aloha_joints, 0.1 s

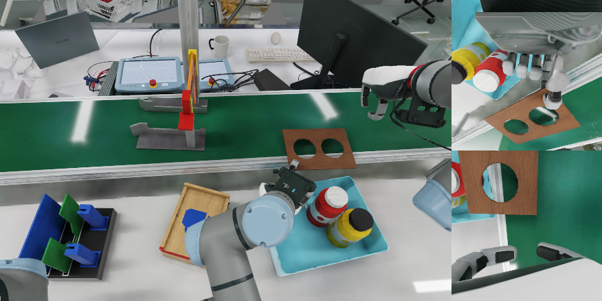R joints 64 -76 119 -76 -278 85, 654 -418 322, 1 1 -100, 100 3 1, 22, tips -26 100 205, -24 140 209, -33 93 138, -54 91 136, -77 93 132. L joints -13 -148 -88 -107 282 -264, 552 -232 204, 87 -48 8, 6 -5 -100, 3, tips 4 119 189, 7 137 191, 21 107 130, 41 110 127, 63 116 119. Camera 182 11 825, 56 -6 -83, -4 -100 5
[-0.227, -2.589, -1.541, -1.864, 4.917, -4.602, 0.02, 0.004, 0.119, 0.189, 0.007, 0.137, 0.191, 0.021, 0.107, 0.130, 0.041, 0.110, 0.127, 0.063, 0.116, 0.119, 1.124, -1.332, 2.079, -1.321, -4.855, 1.479, 0.21, -0.026, 0.100, 0.205, -0.024, 0.140, 0.209, -0.033, 0.093, 0.138, -0.054, 0.091, 0.136, -0.077, 0.093, 0.132]

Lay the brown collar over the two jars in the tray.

[-0.227, -2.588, -1.541, -1.870, 4.915, -4.599, 0.00, 0.004, 0.119, 0.189, 0.007, 0.137, 0.191, 0.021, 0.107, 0.130, 0.041, 0.110, 0.127, 0.063, 0.116, 0.119, 1.124, -1.332, 2.079, -1.321, -4.855, 1.479, 0.26, -0.026, 0.101, 0.205, -0.024, 0.140, 0.209, -0.033, 0.093, 0.138, -0.054, 0.091, 0.136, -0.077, 0.093, 0.132]
